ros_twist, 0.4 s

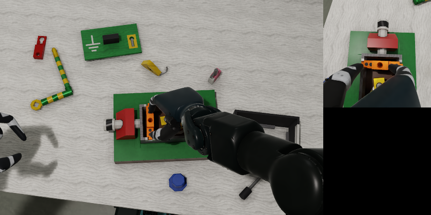R 476 57 105, -12 47 -88, 98 22 -1, 43, tips -6 60 201, 1 118 199, -12 80 139, -35 88 135, -57 99 133. L 357 286 220, -13 -79 -59, 95 8 -31, 29, tips -15 82 184, -7 164 173, 5 111 123, 28 117 119, 51 127 115. Camera 196 -3 1006, 33 5 -94, 14 -99 0

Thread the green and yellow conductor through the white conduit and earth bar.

right_twist: {linear: {x: -0.045, y: -0.103, z: 0.077}, angular: {x: 0.05, y: 0.07, z: 0.04}}
right_gripper: {position: 0.050}
right_thumb: {thumb_x: 0.000, thumb_y: 0.000, thumb_z: 0.000}
right_index: {index_x: 0.000, index_y: 0.000, index_z: 0.000}
right_middle: {middle_x: 0.000, middle_y: 0.000, middle_z: 0.000}
right_ring: {ring_x: 0.000, ring_y: 0.000, ring_z: 0.000}
right_little: {little_x: 0.000, little_y: 0.000, little_z: 0.000}
left_twist: {linear: {x: 0.033, y: 0.003, z: -0.011}, angular: {x: 0.35, y: -0.13, z: -0.27}}
left_gripper: {position: 0.027}
left_thumb: {thumb_x: 0.000, thumb_y: 0.000, thumb_z: 0.000}
left_index: {index_x: 0.000, index_y: 0.000, index_z: 0.000}
left_middle: {middle_x: 0.000, middle_y: 0.000, middle_z: 0.000}
left_ring: {ring_x: 0.000, ring_y: 0.000, ring_z: 0.000}
left_little: {little_x: 0.000, little_y: 0.000, little_z: 0.000}
